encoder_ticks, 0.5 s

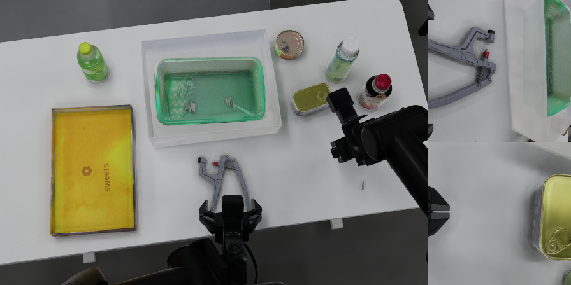R joints -48 -42 59 -69 -68 67 -4, 472 -311 45, 13 10 -99, 34 -94 -5, 3. L joints -25 17 -85 -86 63 -4 66, 371 -30 35, 77 -3 -64, -4 -100 0, 105. Camera 144 24 1368, 27 -2 -96, -7 -100 0
1496,1567,2723,1267,1275,2813,2005,3,1759,2244,1076,1070,2761,1998,2804,105

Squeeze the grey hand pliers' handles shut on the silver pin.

1559,1555,2682,1164,1226,2745,1979,0,1753,2236,1078,1087,2765,2002,2791,106
